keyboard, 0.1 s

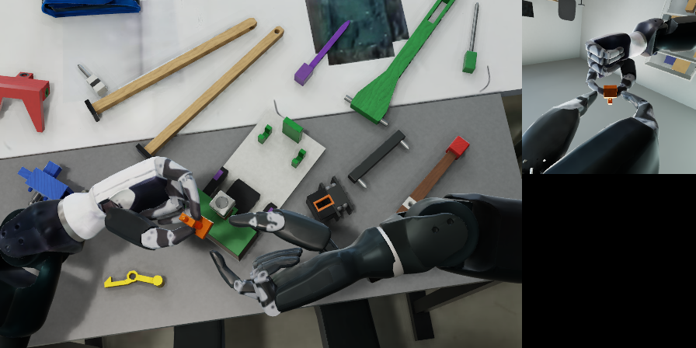R -37 760 144, -87 -8 48, -49 18 -85, 32, tips 20 90 174, 21 141 190, 2 93 123, -16 98 125, -34 101 121. L -68 738 157, 74 -41 -53, 47 -25 85, 6, tips 11 97 167, 13 127 176, 20 94 118, 37 92 111, 53 94 119. Camera 1018, 0 96 27, 100 0 0

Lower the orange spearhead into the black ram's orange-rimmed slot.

R> a3 w1 x2 L> x6
